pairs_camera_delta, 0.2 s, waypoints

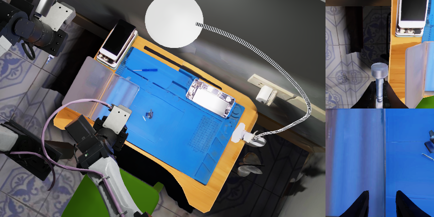R -142 44 930, 20 -39 90, 88 48 1, 28. L -286 -182 813, 9 -2 100, 87 49 -7, 6. Camera 975, 0 -15 -99

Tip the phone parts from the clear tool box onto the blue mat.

R: position x=+20 y=-8 z=-56 rotation rx=+3.9 ry=+1.8 rz=+1.1 grip=+1 | L: position x=+18 y=+15 z=+8 rotation rx=+0.3 ry=+0.0 rz=-0.4 grip=-6
